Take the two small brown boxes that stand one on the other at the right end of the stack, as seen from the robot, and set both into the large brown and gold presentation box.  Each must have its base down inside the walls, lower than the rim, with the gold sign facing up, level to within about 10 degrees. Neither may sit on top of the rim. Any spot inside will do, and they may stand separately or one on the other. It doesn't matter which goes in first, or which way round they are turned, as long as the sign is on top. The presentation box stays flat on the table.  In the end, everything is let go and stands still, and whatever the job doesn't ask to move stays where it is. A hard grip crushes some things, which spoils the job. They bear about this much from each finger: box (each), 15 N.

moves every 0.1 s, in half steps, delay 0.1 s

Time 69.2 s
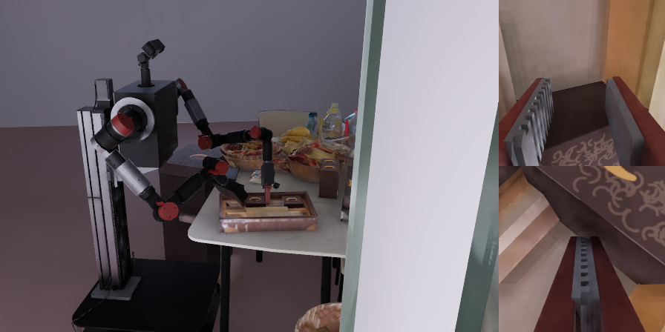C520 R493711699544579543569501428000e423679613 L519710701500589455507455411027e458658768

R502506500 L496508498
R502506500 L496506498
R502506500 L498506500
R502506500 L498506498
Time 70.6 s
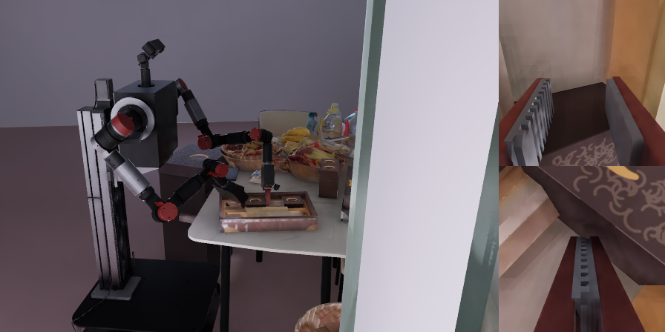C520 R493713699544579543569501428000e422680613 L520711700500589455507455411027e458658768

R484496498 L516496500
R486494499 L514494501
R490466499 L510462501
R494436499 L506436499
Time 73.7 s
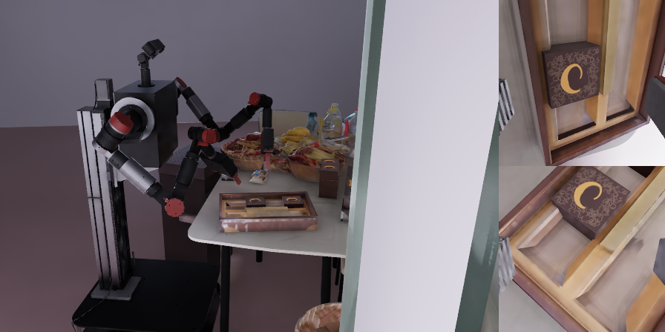C520 R483676683545579543569500428070e434672611 L518676716499589455507455411070e466650770

done
